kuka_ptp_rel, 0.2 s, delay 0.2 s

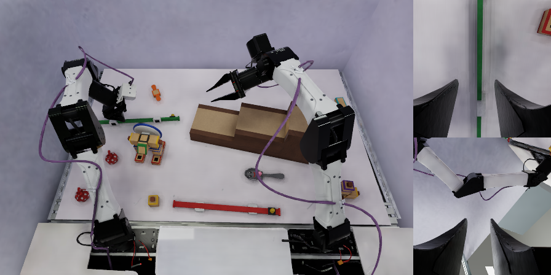R joints 23 130 127 -62 -64 77, 380 28 259, -16 90 -40, -70 -39 -60, 29. L joints 16 141 130 -87 33 105, 454 375 60, 5 -56 -83, -100 -8 -1, 47. Camera -110 32 836, 51 2 -86, 1 -100 -2

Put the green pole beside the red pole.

R: GRIP(30.3)
L: PTP_REL {A1 0.02, A2 -0.15, A3 -0.42, A4 0.27, A5 -0.03, A6 0.02}
L: GRIP(46.7)
